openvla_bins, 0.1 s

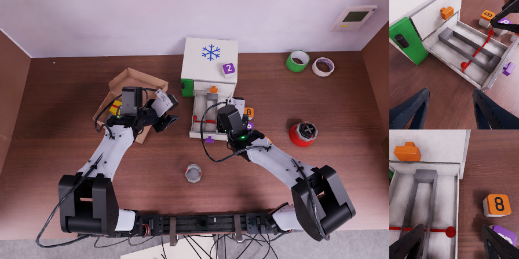R 138 -53 862, 4 -43 90, 100 5 -1, 65. L -81 -61 820, 65 -18 74, 55 78 -30, 48. Camera 894, 0 -36 -93

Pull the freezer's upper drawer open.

120 119 129 133 129 128 178 128 128 128 128 128 128 130
